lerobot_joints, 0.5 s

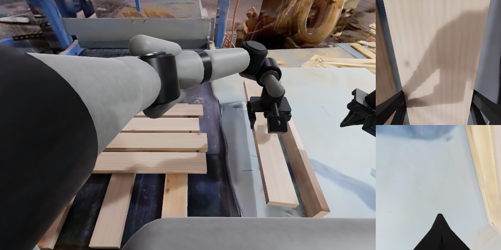R joints -62 74 -61 -74 -41 -62 -30, 454 -402 118, 18 21 -96, 49 83 27, 0. L joints -66 -10 -65 -55 -31 -41 -75, 478 -180 82, -1 -8 -100, 10 99 -8, 67. Torso joints 709. Base. Camera 64 60 505, 70 0 -71, 0 -100 0
{"right_j1.pos": -62.5, "right_j2.pos": 73.5, "right_j3.pos": -61.3, "right_j4.pos": -74.3, "right_j5.pos": -41.2, "right_j6.pos": -61.8, "right_j7.pos": -29.6, "right_grip.pos": 0, "left_j1.pos": -66.4, "left_j2.pos": -9.7, "left_j3.pos": -65.1, "left_j4.pos": -55.4, "left_j5.pos": -31.4, "left_j6.pos": -40.9, "left_j7.pos": -74.7, "left_grip.pos": 75, "t1.pos": 708.9, "forward.pos": 0.0, "left.pos": 0.0, "turn_left.pos": 0.0}

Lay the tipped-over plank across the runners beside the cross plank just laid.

{"right_j1.pos": -62.5, "right_j2.pos": 73.5, "right_j3.pos": -61.4, "right_j4.pos": -74.3, "right_j5.pos": -40.6, "right_j6.pos": -61.8, "right_j7.pos": -29.6, "right_grip.pos": 0, "left_j1.pos": -67.1, "left_j2.pos": -7.6, "left_j3.pos": -66.6, "left_j4.pos": -59.1, "left_j5.pos": -29.4, "left_j6.pos": -38.1, "left_j7.pos": -74.8, "left_grip.pos": 29, "t1.pos": 708.9, "forward.pos": 0.0, "left.pos": 0.0, "turn_left.pos": 0.0}
